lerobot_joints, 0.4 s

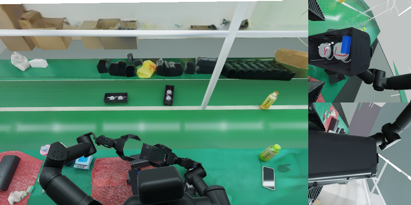R joints 4 -20 21 -94 -15 -39 53, 351 24 258, 19 95 25, 88 -28 38, 91. L joints 79 128 39 -89 57 -57 -44, 357 76 287, -24 -94 -23, -87 32 -37, 108. Camera -59 16 1244, 63 -4 -77, -7 -100 -1
{"right_j1.pos": 3.8, "right_j2.pos": -20.5, "right_j3.pos": 20.8, "right_j4.pos": -93.9, "right_j5.pos": -14.9, "right_j6.pos": -38.7, "right_j7.pos": 52.6, "right_grip.pos": 84, "left_j1.pos": 78.7, "left_j2.pos": 127.9, "left_j3.pos": 39.0, "left_j4.pos": -89.5, "left_j5.pos": 57.2, "left_j6.pos": -57.3, "left_j7.pos": -43.6, "left_grip.pos": 100}

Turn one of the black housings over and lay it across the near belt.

{"right_j1.pos": 3.8, "right_j2.pos": -20.5, "right_j3.pos": 20.8, "right_j4.pos": -93.9, "right_j5.pos": -15.0, "right_j6.pos": -38.7, "right_j7.pos": 52.6, "right_grip.pos": 46, "left_j1.pos": 78.3, "left_j2.pos": 128.1, "left_j3.pos": 39.2, "left_j4.pos": -91.3, "left_j5.pos": 55.2, "left_j6.pos": -56.0, "left_j7.pos": -40.3, "left_grip.pos": 100}
